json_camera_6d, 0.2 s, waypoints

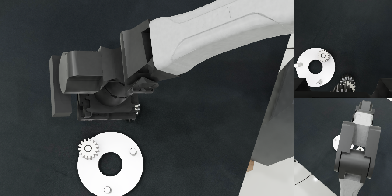R -53 11 808, -37 27 89, -11 -96 25, 38. Camera 916, 0 -25 -97
{"arm": {"position": [-0.053, 0.011, 0.808], "rotation": [-0.924, 0.003, -0.382, -0.106, -0.963, 0.249], "gripper": 0.038}}

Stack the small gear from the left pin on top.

{"arm": {"position": [-0.049, 0.001, 0.823], "rotation": [-0.926, -0.027, -0.376, -0.073, -0.966, 0.250], "gripper": 0.026}}
